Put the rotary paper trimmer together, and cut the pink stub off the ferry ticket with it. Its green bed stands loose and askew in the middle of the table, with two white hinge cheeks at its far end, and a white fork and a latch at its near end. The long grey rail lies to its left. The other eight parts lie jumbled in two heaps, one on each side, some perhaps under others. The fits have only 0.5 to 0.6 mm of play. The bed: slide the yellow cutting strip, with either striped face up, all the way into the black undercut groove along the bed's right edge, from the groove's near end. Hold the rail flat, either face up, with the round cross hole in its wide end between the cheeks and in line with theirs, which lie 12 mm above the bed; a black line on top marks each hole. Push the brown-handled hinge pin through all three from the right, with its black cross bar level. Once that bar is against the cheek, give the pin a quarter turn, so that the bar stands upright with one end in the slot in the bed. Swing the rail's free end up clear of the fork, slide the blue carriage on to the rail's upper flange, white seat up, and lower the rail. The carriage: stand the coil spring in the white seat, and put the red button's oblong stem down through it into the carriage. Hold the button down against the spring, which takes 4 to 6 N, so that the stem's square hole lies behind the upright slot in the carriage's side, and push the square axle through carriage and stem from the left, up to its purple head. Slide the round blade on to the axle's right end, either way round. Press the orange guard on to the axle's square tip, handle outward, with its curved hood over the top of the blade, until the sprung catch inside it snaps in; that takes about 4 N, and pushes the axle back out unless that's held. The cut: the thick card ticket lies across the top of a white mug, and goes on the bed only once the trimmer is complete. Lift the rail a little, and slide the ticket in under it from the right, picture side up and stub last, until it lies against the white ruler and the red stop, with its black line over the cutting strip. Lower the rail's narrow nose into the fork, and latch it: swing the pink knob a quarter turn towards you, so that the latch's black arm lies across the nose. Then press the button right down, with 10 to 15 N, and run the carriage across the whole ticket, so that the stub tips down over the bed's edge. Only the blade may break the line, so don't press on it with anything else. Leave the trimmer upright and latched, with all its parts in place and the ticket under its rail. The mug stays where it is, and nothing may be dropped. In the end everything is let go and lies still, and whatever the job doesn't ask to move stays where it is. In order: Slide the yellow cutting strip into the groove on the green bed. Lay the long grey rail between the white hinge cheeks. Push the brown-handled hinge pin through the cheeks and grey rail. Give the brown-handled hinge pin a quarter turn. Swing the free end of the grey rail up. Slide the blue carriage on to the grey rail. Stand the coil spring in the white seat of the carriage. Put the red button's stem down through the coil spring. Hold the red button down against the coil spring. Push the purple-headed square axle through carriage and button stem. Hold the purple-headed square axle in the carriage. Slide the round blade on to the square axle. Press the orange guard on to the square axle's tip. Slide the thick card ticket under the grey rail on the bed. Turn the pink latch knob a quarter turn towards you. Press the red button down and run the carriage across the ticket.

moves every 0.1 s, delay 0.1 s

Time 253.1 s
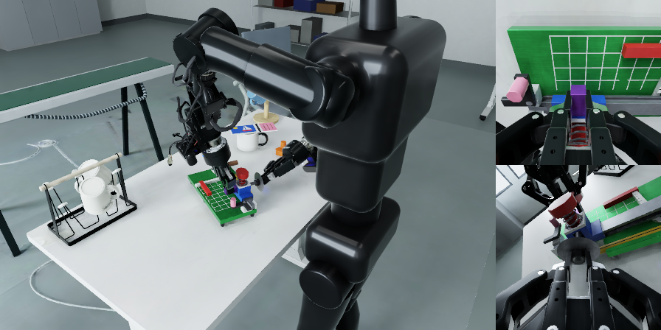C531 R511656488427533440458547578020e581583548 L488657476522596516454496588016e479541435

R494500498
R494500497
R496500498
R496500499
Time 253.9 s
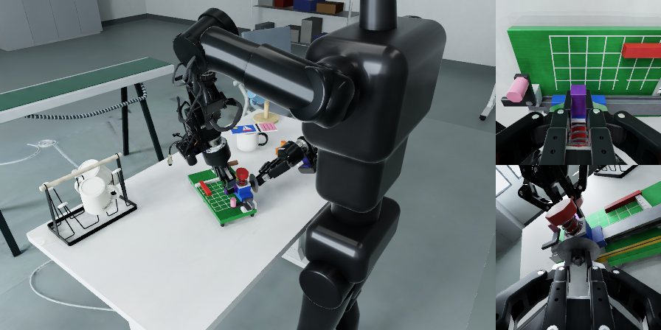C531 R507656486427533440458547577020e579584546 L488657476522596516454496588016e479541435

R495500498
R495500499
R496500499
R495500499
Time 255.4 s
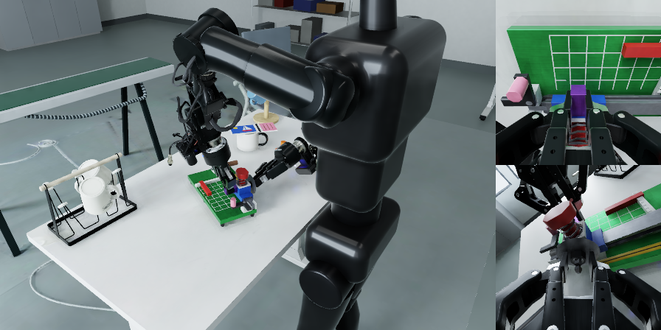C531 R505656485427534440458547578031e578584546 L488657476522596516454496589016e479541435

hold
R511494508501498500500
R523489516503497500500
R526489520504497500500
R517494519508493500510
R510498520513489500510
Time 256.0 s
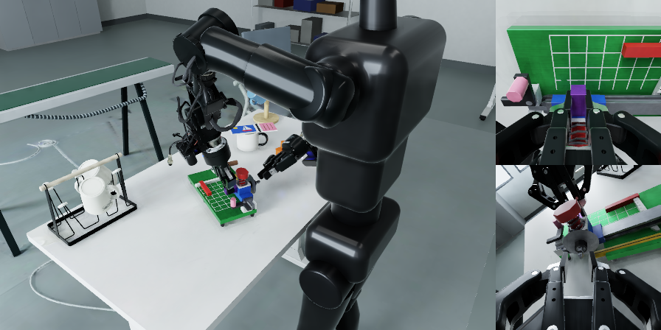C531 R512653490430536438454543578032e581578550 L488657476523596516454496589016e479541435

R506498521514488500506
R506499521514488500500
R506499521514488501500
R506499521514488501500
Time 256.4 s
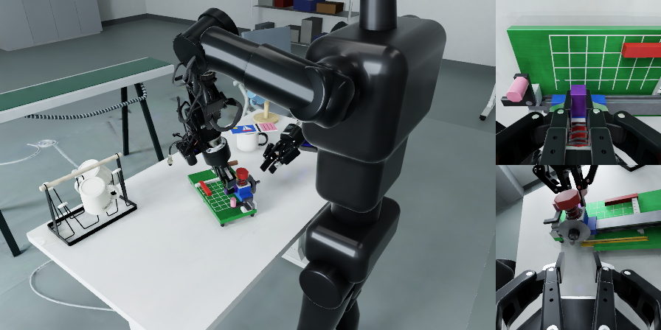C531 R515652498441549435440527575039e580568553 L488657476523596516454496589016e479541435

R506500522515488500500
R506500523515488500500e500480503
R506499522514488500500e501482502
R504498522514488501500
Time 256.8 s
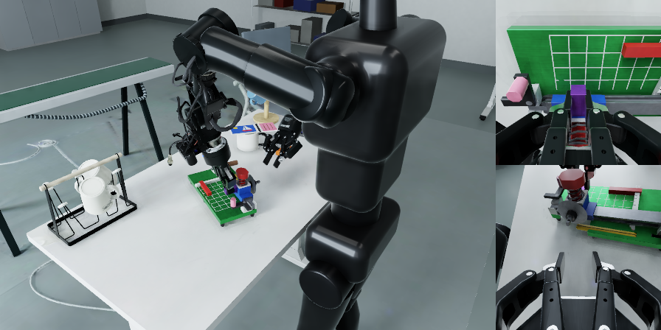C531 R519651506454562437426512567039e578559554 L488657476523596516454496589016e479541435

R505498522515488501500
R506499523515488500500
R506499522514488500500
R506499522514488500500
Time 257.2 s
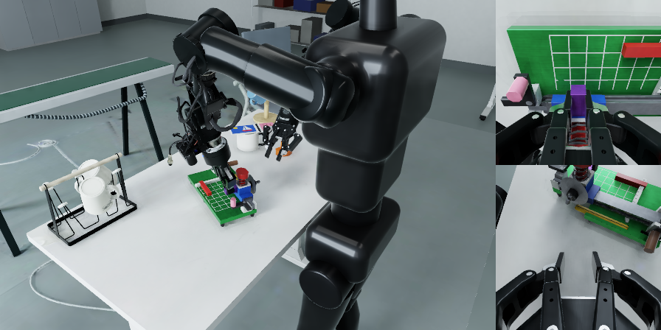C531 R521651514464574444415499553039e577551554 L488657476523596516454496589016e479541435

R506499521514488500500
R506499521514488500500
R506499520514488500500
R506499520514488500500
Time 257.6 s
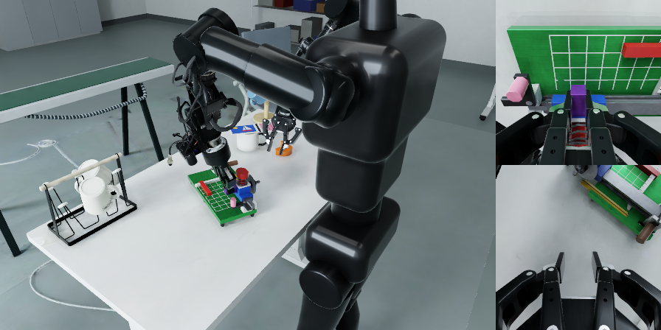C531 R523650523473585455407490536039e575545553 L488657476523596516454496589016e479541435

R506498520514488501500
R507498521514488501500
R507499520514488500500
R506499520514488500500e492485491
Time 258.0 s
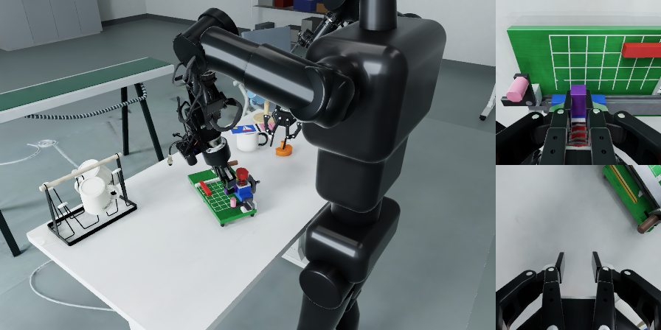C531 R526649532480593469403484515039e573539551 L488657476523596516454496589016e479541435

R505498520514488500500
R506498521515487500500
R506498521514487500500
R507499520514488500500
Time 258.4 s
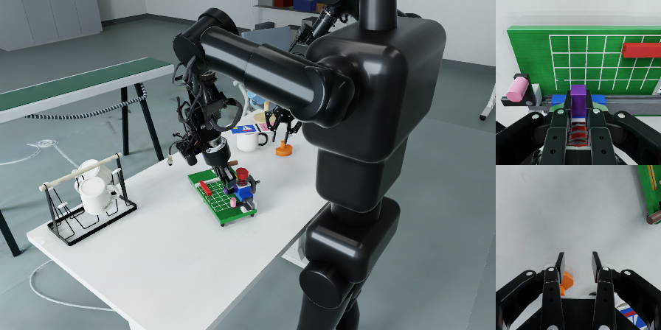C531 R528649540484598486402483493039e571534548 L488657476523596516454496589016e479541435

R506499520514488501500
R507498519514488500500
R507498521514488500500
R506498520514488501500
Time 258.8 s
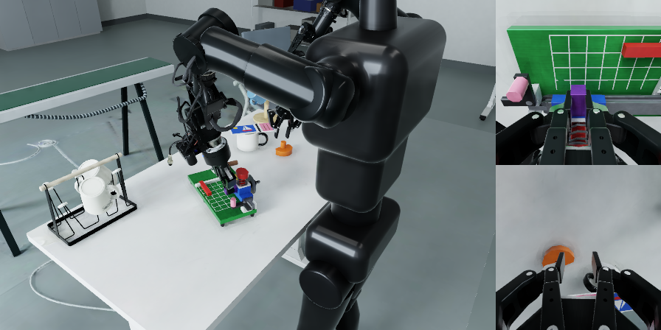C531 R531648548485599504405486471039e569530545 L488657476523596516454496589016e479541435

R507498520514488500500
R507498520514488500500
R506499521514488500500e499499498
R507499520514488500500e498501499
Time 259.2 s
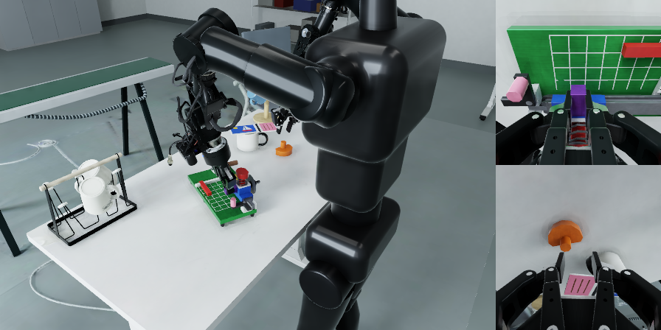C531 R533647557482596521412494452039e567528543 L488657476523596516454496589016e479541435

R505507513509493500500
R504513506504497500500
R502513505
R501510506502499500500
